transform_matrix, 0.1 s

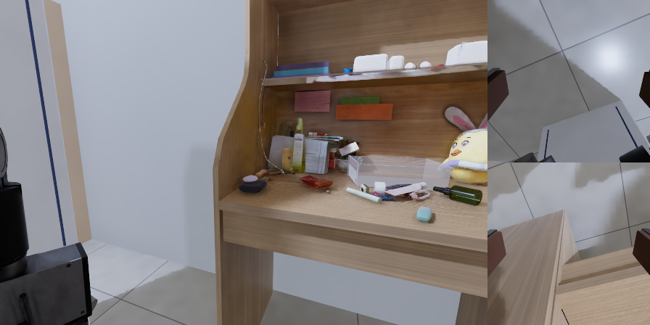R 309 -560 143, 0 0 -100, 62 79 0, 74. L 328 266 -100, 0 6 -100, -71 70 4, 74. Base. Head 0 10. Camera 111 -2 221, 98 2 -18, 2 -100 0
right matrix: -0.786 0.618 0.003 0.309 0.618 0.786 0.001 -0.560 -0.002 0.003 -1.000 0.143; gripper: 0.074
left matrix: -0.704 -0.710 0.005 0.328 -0.709 0.703 0.055 0.266 -0.042 0.035 -0.998 -0.100; gripper: 0.074
base: 0.000 0.000 0.000
head: 0.000 0.169

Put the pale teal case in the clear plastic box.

right matrix: -0.787 0.617 0.003 0.309 0.617 0.787 0.001 -0.560 -0.002 0.003 -1.000 0.143
left matrix: -0.704 -0.710 0.006 0.328 -0.709 0.703 0.055 0.266 -0.043 0.034 -0.998 -0.100
base: 0.010 0.002 0.016
